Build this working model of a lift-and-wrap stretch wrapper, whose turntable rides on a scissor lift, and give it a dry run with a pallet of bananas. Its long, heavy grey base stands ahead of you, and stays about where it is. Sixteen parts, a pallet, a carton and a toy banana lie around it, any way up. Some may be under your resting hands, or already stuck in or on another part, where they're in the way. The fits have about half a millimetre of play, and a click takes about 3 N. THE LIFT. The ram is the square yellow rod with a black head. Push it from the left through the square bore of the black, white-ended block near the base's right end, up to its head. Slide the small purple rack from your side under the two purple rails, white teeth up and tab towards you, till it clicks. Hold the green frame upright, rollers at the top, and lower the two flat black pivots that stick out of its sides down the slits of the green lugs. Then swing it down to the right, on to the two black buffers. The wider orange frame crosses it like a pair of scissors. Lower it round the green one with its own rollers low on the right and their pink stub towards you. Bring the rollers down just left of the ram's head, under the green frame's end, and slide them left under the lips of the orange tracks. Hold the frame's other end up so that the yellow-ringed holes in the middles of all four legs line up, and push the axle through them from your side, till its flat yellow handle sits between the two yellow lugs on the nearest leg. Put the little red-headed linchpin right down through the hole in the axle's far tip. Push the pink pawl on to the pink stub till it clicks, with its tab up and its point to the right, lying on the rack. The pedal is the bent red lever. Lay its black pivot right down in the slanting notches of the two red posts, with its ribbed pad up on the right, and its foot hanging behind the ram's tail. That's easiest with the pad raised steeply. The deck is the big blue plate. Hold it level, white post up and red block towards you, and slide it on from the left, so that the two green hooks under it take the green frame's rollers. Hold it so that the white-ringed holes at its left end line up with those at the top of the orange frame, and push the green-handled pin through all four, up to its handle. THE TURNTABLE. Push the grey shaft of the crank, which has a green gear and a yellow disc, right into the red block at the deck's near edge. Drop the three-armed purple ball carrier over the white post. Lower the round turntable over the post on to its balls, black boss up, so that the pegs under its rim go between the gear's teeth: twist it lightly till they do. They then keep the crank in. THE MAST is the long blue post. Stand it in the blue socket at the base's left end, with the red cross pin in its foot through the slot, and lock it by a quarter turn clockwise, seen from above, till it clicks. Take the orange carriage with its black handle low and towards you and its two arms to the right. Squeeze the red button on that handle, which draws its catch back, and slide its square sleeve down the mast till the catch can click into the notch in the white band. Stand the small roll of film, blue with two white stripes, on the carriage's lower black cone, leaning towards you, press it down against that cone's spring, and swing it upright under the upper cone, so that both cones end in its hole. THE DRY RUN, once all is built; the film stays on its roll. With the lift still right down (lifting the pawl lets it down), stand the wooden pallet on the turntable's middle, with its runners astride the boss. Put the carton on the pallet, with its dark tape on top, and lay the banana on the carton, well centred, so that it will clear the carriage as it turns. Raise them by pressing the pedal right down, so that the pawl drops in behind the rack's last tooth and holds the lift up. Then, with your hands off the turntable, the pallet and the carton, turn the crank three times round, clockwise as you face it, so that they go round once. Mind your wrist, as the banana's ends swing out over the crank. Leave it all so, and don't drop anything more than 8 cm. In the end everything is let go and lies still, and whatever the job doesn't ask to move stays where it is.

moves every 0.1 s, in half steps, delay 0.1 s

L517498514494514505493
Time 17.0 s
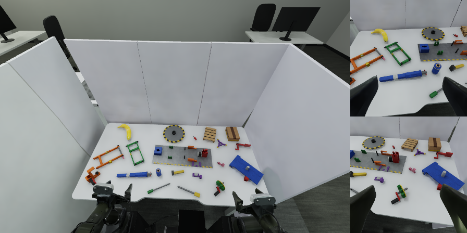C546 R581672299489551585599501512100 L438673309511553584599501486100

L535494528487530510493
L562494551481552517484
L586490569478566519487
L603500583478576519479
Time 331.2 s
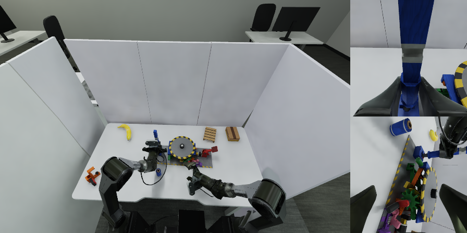C546 R519705337438551560478415549098 L472703386507541591600498493026

L491506489493496503490
L496506491495498502490
L499506492
L499504494
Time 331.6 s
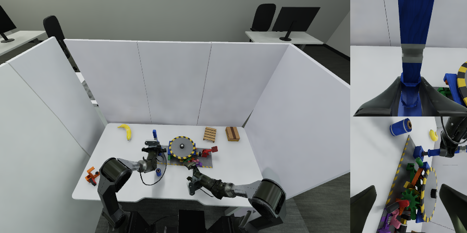C546 R519705337438551560478415549098 L471703385505543590600499495026

L500504496
L500506496
L500506496
L500506496
L498504496
L498504496
L498502496
L499502498
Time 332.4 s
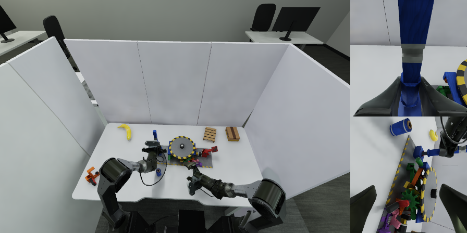C546 R519705337438551560478415549098 L471703384505544590600500495026

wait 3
L500502500
L498504501
L498506501
L498508501
L498508501
L500510500
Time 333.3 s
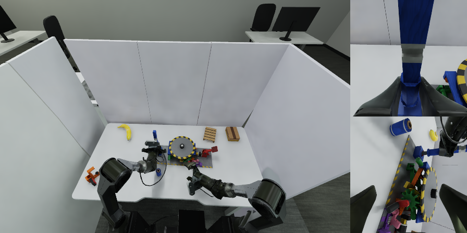C546 R519705337438551560478415549098 L471704384505544590600499495026

L500514500
L500516500
L498518501
L498520501
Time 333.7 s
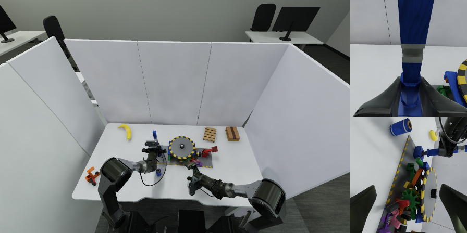C546 R519705337438551560478415549098 L471704384505543590600499495026

L498524501
L496528500
L497530499
L497532499
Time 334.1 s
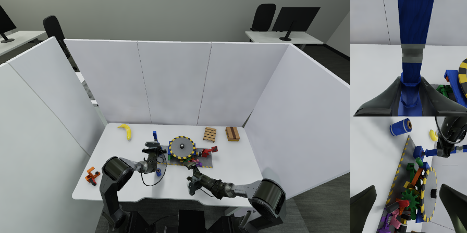C546 R519705337438551560478415549098 L471706384505543590600499495026

L497530499
L496528500
L496528500
L497526499
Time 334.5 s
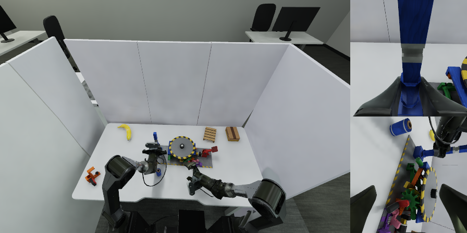C546 R519705337438551560478415549098 L471708384505542590600499495026

L497520499
L497518499
L496516500
L496516500
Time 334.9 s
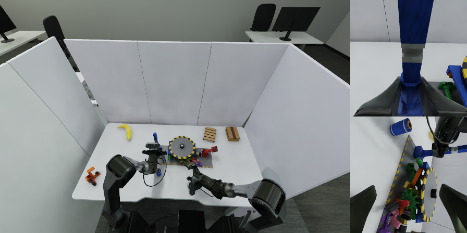C546 R519705337438551560478415549098 L471709384505542591600499495026

L496518500
L497518499
L500500500500500500490
hold
hold
